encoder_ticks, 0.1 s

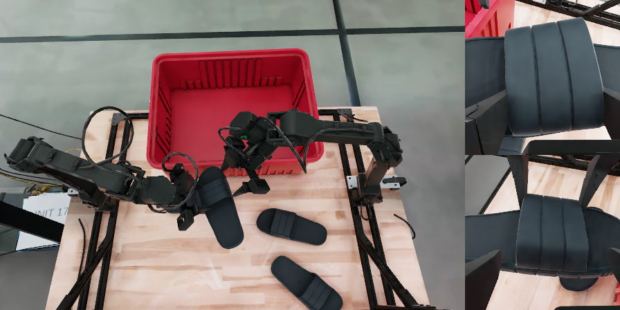R joints -5 103 105 -53 -25 -17, -24 10 285, -37 61 -71, 91 39 -14, 80. L joints -17 73 59 -24 -20 -26, -58 82 248, 10 -81 -58, -96 -24 17, 62. Camera -299 1 1033, 43 0 -90, -2 -100 -1
1992,3225,3241,1449,1765,1856,80,1856,2876,2723,1773,1820,1750,62

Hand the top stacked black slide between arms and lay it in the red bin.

1998,3230,3232,1466,1770,1864,80,1856,2876,2723,1773,1820,1750,22
